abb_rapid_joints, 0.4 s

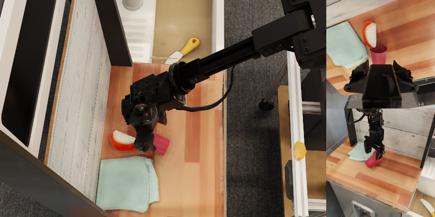R joints 12 37 2 4 56 26, 361 83 60, -9 2 -100, -28 -96 0, 48. Camera 317 322 782, 4 -37 -93, -100 -10 0
MoveAbsJ [11.7,36.8,2.5,3.7,56.2,26.0], vmax, fine, tool0;
g_MoveTo 48.2;

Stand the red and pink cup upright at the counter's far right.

MoveAbsJ [12.3,39.9,2.9,4.1,51.6,26.1], vmax, fine, tool0;
g_MoveTo 49.6;
